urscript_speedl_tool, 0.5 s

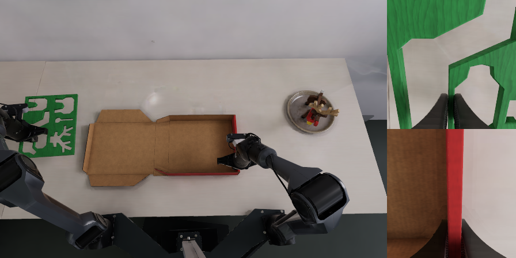R 170 922 217, 1 100 -1, 100 -1 1, 8. L -593 855 303, -4 100 4, 100 4 9, 6. Camera 956, 0 93 37, 100 0 0

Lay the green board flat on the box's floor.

speedl(in_tool([-0.034, -0.110, -0.001, 0.02, 0.01, 0.33]), a=5) # right
rq_move(255) # right
speedl(in_tool([0.001, 0.000, -0.001, 0.00, 0.00, 0.00]), a=5) # left
rq_move(255) # left
